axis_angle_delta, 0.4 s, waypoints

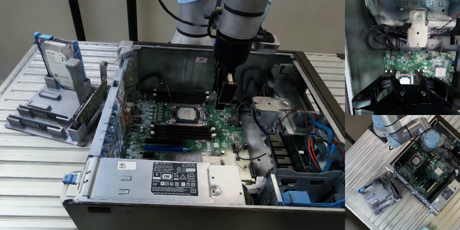R 316 38 88, 0 0 -100, 100 -4 0, 61. Camera 762 -104 473, -70 5 -71, 2 100 6

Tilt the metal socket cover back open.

rotation: -0.18 -0.94 0.27 0.1; gripper: 7.6
